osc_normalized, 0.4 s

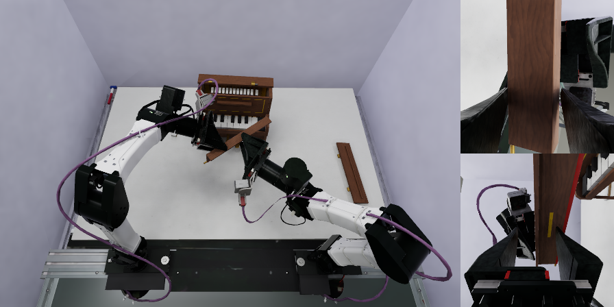R 295 -25 273, 55 83 5, 7 2 -100, 54. L 287 40 258, -6 -95 -31, -39 -27 88, 55. Camera -159 19 971, 51 -1 -86, 1 -100 1

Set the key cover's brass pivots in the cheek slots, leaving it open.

[0.009, 0.004, -0.011, -0.005, 0.004, -0.006, -0.18, 0.000, 0.000, 0.000, 0.000, 0.000, 0.000, 0.71]
